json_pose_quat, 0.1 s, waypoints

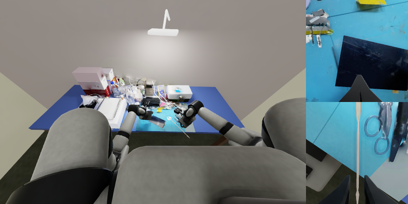R 425 -162 68, 9 8 -99, 59 -81 -1, 15. L 509 82 58, 36 -43 -83, -30 -89 34, 0. Base. Camera 62 61 698, 70 0 -72, 0 -100 0
{"right": {"position": [0.425, -0.162, 0.068], "rotation": [0.023, -0.950, -0.308, -0.054], "gripper": 0.015}, "left": {"position": [0.509, 0.082, 0.058], "rotation": [0.203, 0.949, -0.114, 0.213], "gripper": 0.000}, "base": [0.000, 0.000, 0.000]}

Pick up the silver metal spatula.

{"right": {"position": [0.426, -0.163, 0.059], "rotation": [0.016, -0.951, -0.306, -0.038], "gripper": 0.016}, "left": {"position": [0.517, 0.078, 0.052], "rotation": [0.199, 0.948, -0.114, 0.221]}}
